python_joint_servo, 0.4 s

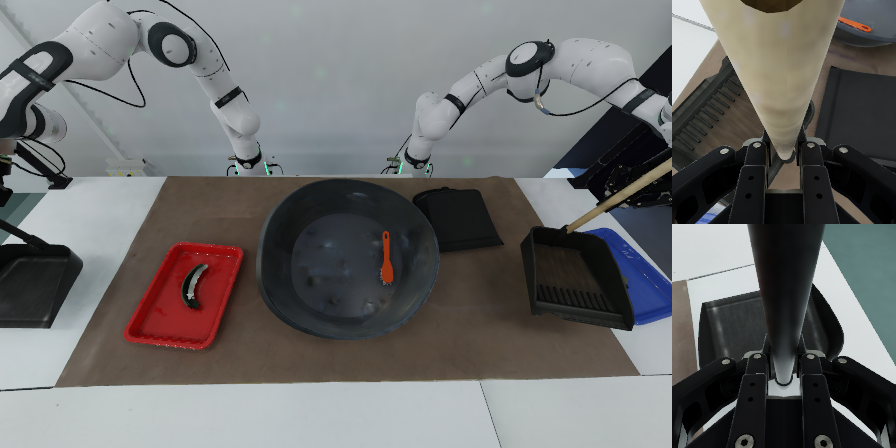R joints -45 13 -2 -105 50 154 -66, 554 -940 265, 71 -24 -66, -30 -95 2, 21. L joints -98 -46 103 -70 1 88 83, 583 689 331, 24 -63 -74, -92 -39 3, 21. Camera 977 -40 803, -58 4 -81, 3 100 3
right.servo_j([-0.794, 0.222, -0.034, -1.827, 0.867, 2.680, -1.155])
right.gripper.move(0.021)
left.servo_j([-1.702, -0.797, 1.802, -1.222, 0.015, 1.536, 1.445])
left.gripper.move(0.021)

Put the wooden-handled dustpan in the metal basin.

right.servo_j([-0.883, 0.179, -0.048, -1.888, 0.993, 2.580, -1.343])
right.gripper.move(0.000)
left.servo_j([-1.702, -0.797, 1.801, -1.222, 0.016, 1.536, 1.445])
left.gripper.move(0.000)
